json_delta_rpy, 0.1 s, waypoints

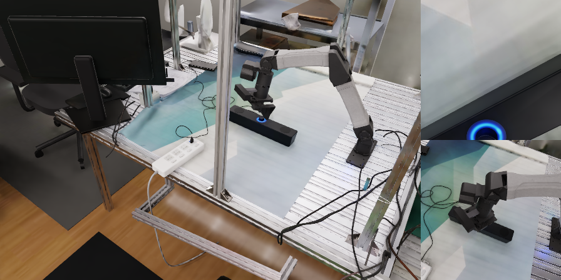R 400 106 86, 8 15 -99, 84 -54 -1, 56. Camera -107 1193 914, 45 -63 -64, -81 -58 0

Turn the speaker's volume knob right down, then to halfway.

{"arm": {"position": {"x": 3.1, "y": 8.9, "z": -7.4}, "rotation": {"roll": 0.8, "pitch": -0.8, "yaw": 2.9}}}
